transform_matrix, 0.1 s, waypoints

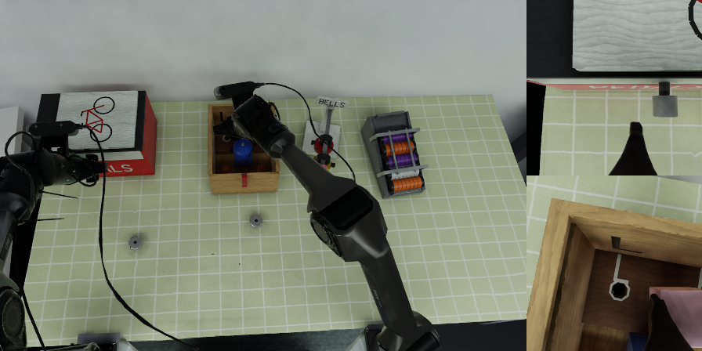R 502 -15 83, 42 8 -90, 18 -98 0, 28. L 377 326 140, 44 0 -90, 2 -100 0, 52. Camera -1 -7 909, 41 -6 -91, -5 -100 4
right matrix: 0.887 0.182 0.425 0.502 0.165 -0.983 0.076 -0.015 0.431 0.002 -0.902 0.083; gripper: 0.028
left matrix: 0.900 0.019 0.436 0.377 0.019 -1.000 0.004 0.326 0.436 0.005 -0.900 0.140; gripper: 0.052

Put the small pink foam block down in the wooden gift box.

right matrix: 0.887 0.181 0.425 0.503 0.166 -0.983 0.071 -0.014 0.431 0.007 -0.902 0.083; gripper: 0.025
left matrix: 0.899 0.008 0.439 0.377 0.006 -1.000 0.005 0.326 0.439 -0.002 -0.899 0.140; gripper: 0.051
